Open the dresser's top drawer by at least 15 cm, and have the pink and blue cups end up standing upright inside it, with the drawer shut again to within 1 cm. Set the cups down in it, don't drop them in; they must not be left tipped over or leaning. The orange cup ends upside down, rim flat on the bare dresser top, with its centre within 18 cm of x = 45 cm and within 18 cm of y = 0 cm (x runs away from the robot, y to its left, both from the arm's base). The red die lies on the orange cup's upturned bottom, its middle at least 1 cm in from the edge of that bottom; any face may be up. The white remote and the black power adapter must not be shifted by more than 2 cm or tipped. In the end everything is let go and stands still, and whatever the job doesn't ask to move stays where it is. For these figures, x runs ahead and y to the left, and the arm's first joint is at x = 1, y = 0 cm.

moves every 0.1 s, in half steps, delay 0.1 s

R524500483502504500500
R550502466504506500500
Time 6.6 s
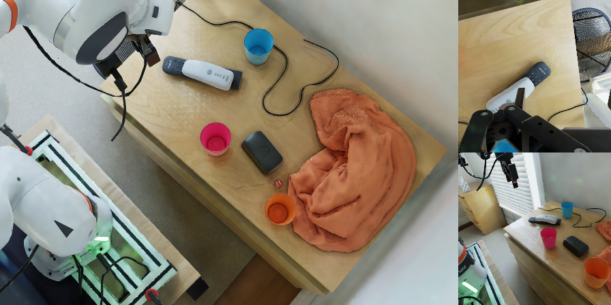C576 R449754373496599514444486581089e389656266

R559502459504508498500
R575502448506508497495
R579500445506508497495
R584500439507508495500
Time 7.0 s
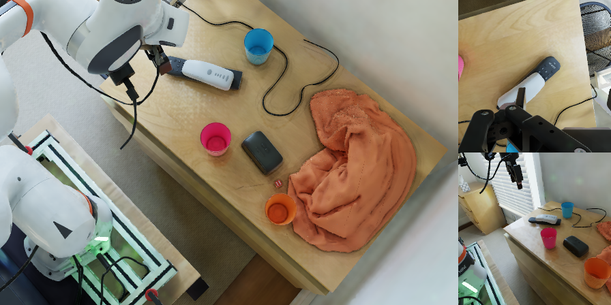C576 R457755368495599516448484584085e390656266

R566498449507504495500
R565498447507504495500
R567498445507506495500
R576498440507508495500
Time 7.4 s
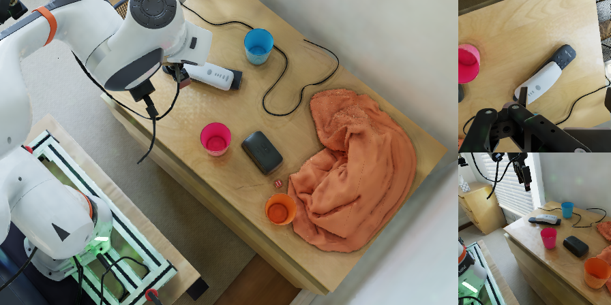C576 R468755361496598519451482585083e390656266

R562498449504506496500
R565500447504506496493
R571500448506506497493
R581502443507506495495
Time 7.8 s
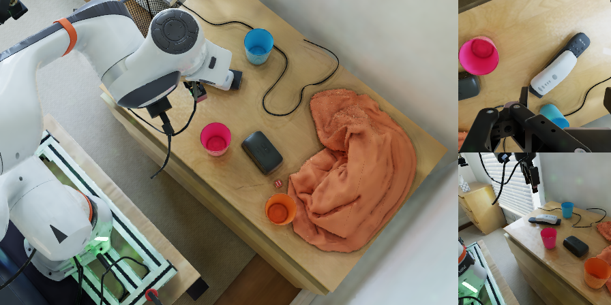C576 R477755354498598522455479587079e390656266

R568504452504504496500
R570504452504504496500
R576502453502506496500
R587500448504508496500
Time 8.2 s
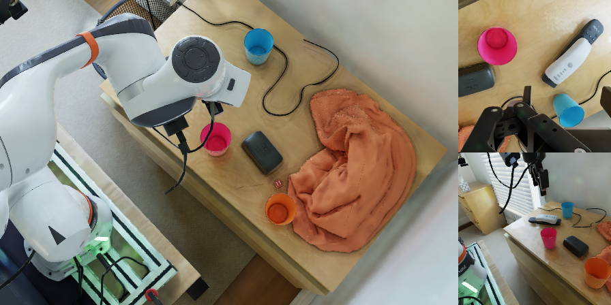C576 R486756347499597525459477588076e392655267

R574500456502506498500
R576502453502506498493
R578502451504508498493
R587504444504510496495
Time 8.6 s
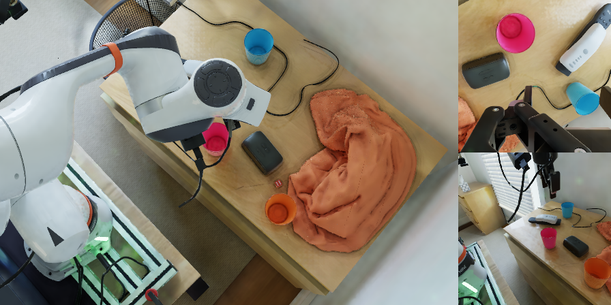C576 R496756340501596528463475589072e395654268

R572504454504508498500
R572508452504510498500
R572510450506512499500
R577512443508514499500
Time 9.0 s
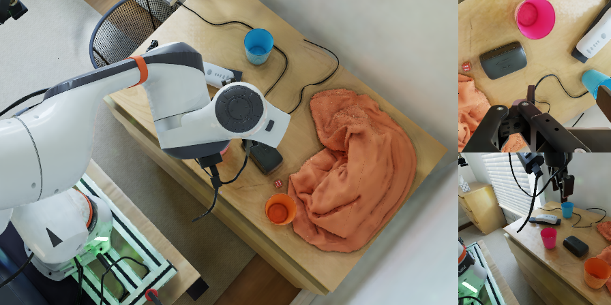C576 R506757332503596529468473591069e399653270

R564510451506512499500
R561516447508516501492
R561522443508520501492
R564528433508524499494
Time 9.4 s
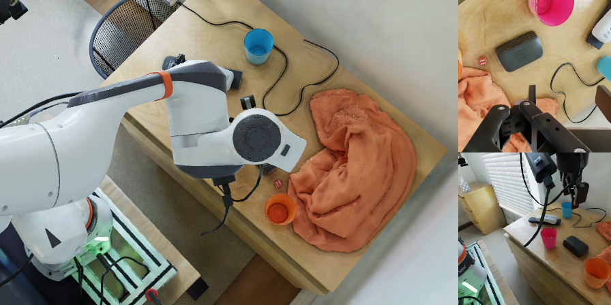C576 R514760324506595532475471592064e404653272

R553522444506520499500
R545530441506522499495
R540534438508526501495
R539542430508530501500
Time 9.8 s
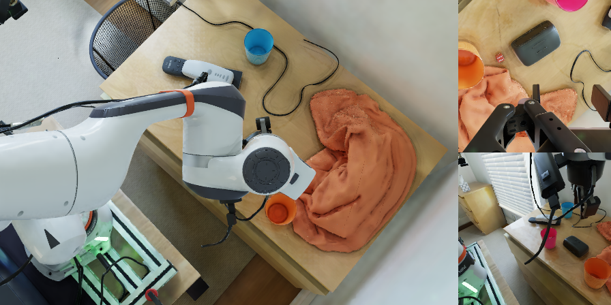C576 R520764315509594534487468594058e408652273

R528552421508536501500
R516560419508538501500
R504558430508534501500
R494560433506536501493
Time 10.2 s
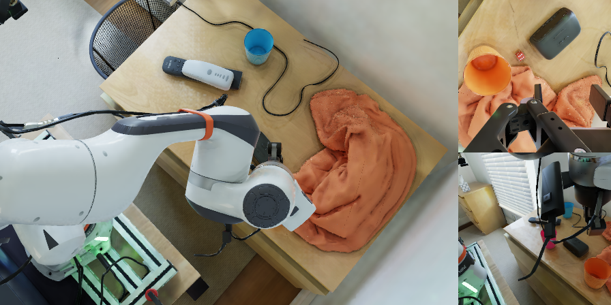C576 R524771304514593535504464593056e412652274

R486560434506538501493
R483556440506534501495
R475558441506536501500
R471560440506538501500
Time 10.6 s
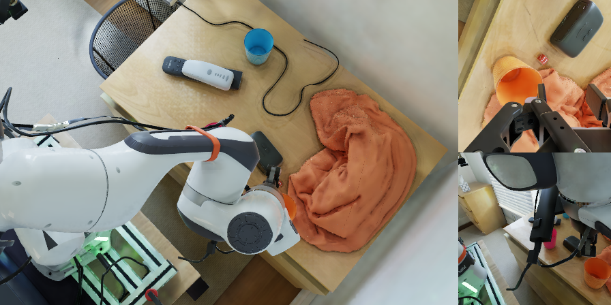C576 R522780295519592535522462590049e414652275

R470558444504536500500
R467562442504536502493
R465564441504536502493
R468560446504534502500
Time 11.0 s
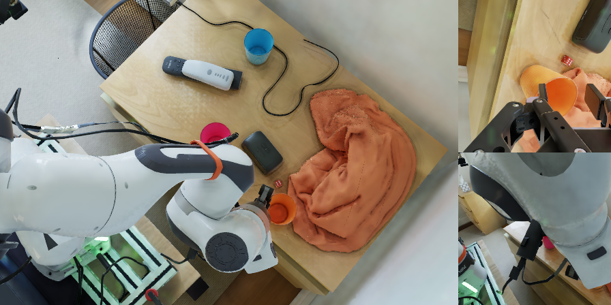C576 R518789287524591533540460582044e417653275

R466562444502534502500
R467564442502536502500
R468560444500534502500
R475566441502532502494
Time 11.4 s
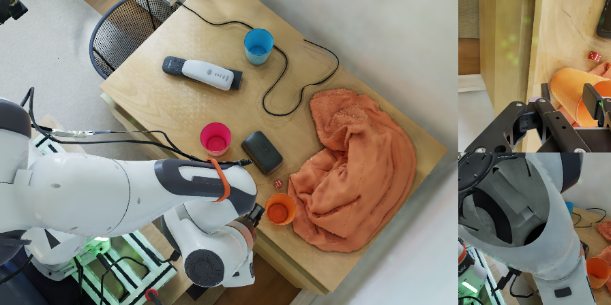C576 R512798279529591531555458572042e422653277

R479570437502530500494
R486574432504530500495
R498554449502520498500
R522556450505510495500
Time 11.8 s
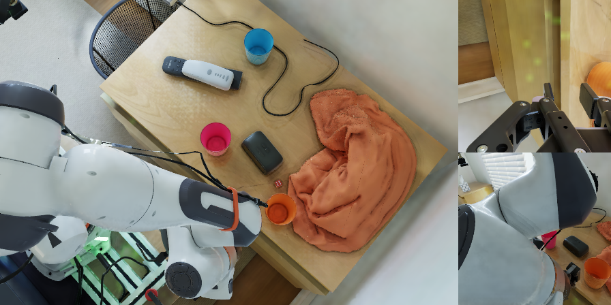C576 R507808272532590528567457561036e431655283

R542560451509504491500
R553568442514500488500
R545560443509500489500
R553562444508494487500
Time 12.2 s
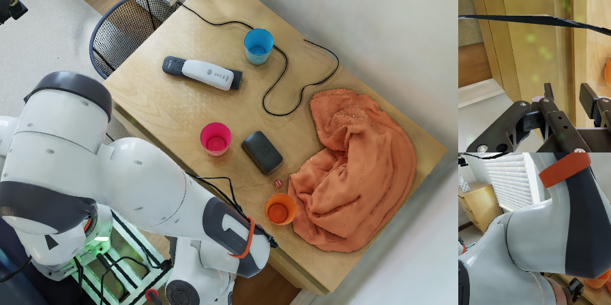C576 R510816267536587532567451556036e444660289

R560560453510488485500
R567556462510486485500
R563554463510486487500
R548544471507490489500
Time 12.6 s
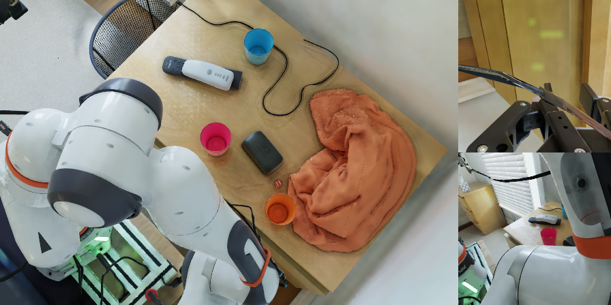C576 R516823261540583539562445556036e458669291

R543538477507492491500
R538530482505492491500
R536522484505494489500
R534518486505494489500
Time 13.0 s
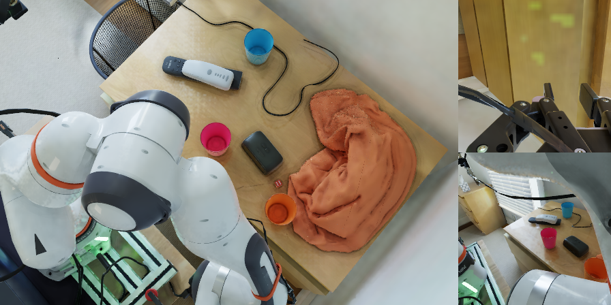C576 R521828258540581543557441557036e467677290

R530516487505496491500
R528514487505496491500
R525512489505496491500
R525512489505496491500
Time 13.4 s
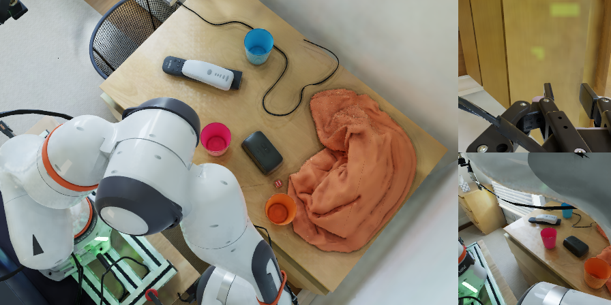C576 R524830257541579545554439558036e470680289

R521510490505498493500
R517506492505498493500
R515502496503500494500
R512500497503500494500
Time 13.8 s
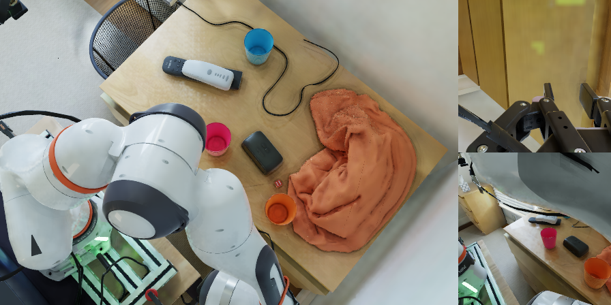C576 R525832256541578547553438558036e472682287

R512498497
R512498497
R510498497
R510498497
R510498497
R510498497
R510498497
R508498497
R504500496
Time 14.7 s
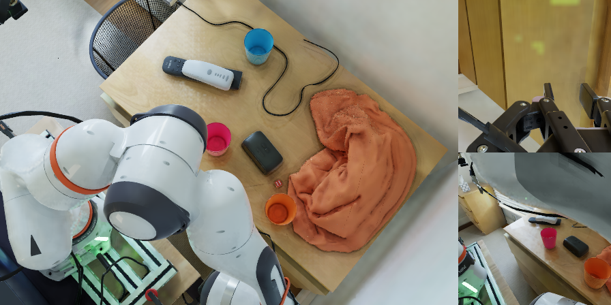C576 R526832256542577547552437557036e472683287

hold
hold
hold
hold
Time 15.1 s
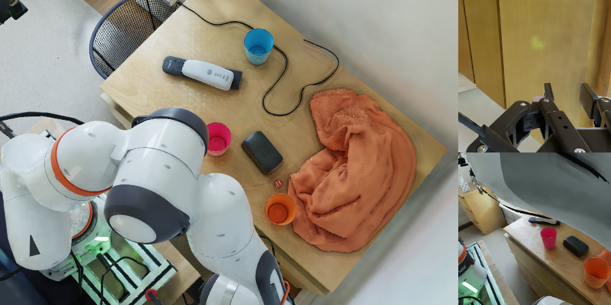C576 R527832255543577548551436557036e473683286

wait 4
R511500513
R521500525502500498500
R519500522
R518502522
R516504520
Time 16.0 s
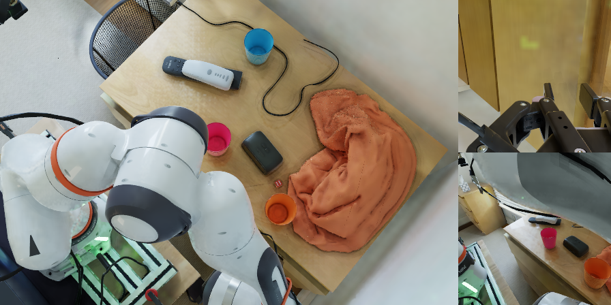C576 R529832258544575549550434556036e473683286

R514506518
R514510516
R509514511
R507516507
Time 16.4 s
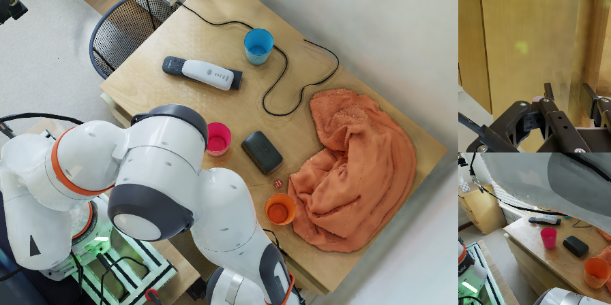C576 R531832261544574550549433556036e473684287

R505518505
R504520502
R500520498
R497520494
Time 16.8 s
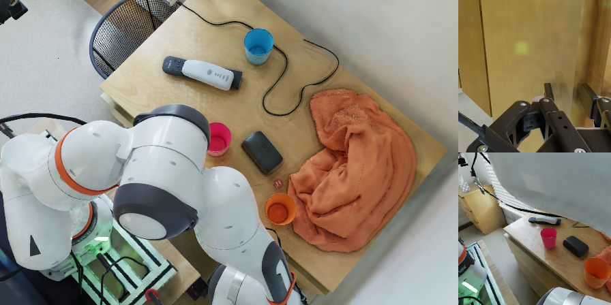C576 R532834262544574550549433556036e474685288

R497518494
R497518494
R497518494
R497518494
R497518494
R497518494
R497518494
R497518494
R497518494
R497518494
R497518494
R497518494
R497518494
R493520489
R488522484
R482526478
R477528471495500505500
R468528462489500511500
R459528453484500514500
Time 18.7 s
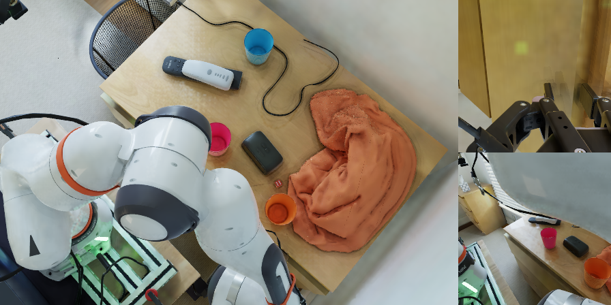C576 R532834262545574551549432555036e475686287

R450526444478502519500
R442526433473502525500
R433524424468502528500
R429524419466504532500
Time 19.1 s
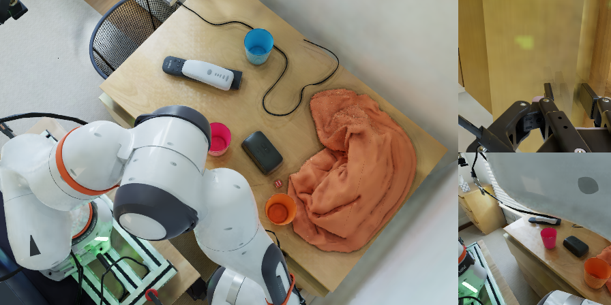C576 R530834260543576549550435557036e474685288

R427524419464504534500
R427524419464504534500
R427524421464504532500
R429524423466506530500
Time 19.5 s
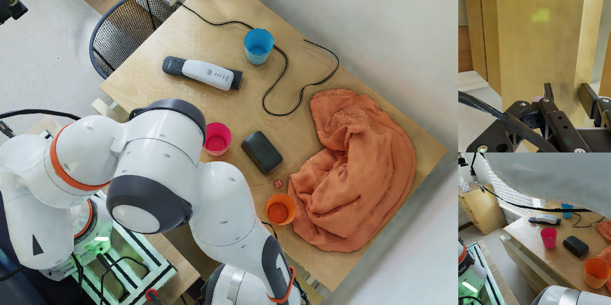C576 R525833254536584542554445563036e472683290

R436518432468506528500
R443512441471504527500
R457498457475504525500
R469486470477504521500
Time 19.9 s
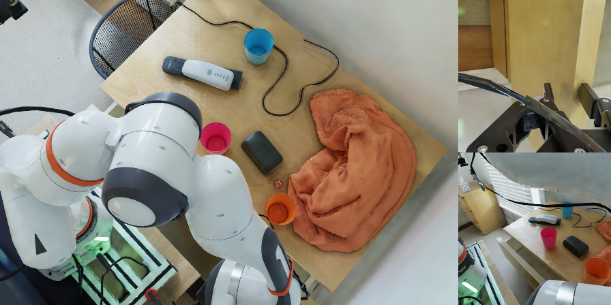C576 R521833249530589534558454567036e471682292

R485476488482504516512
R498466504484504512512
R503464512491504507520
R504464515493504505511
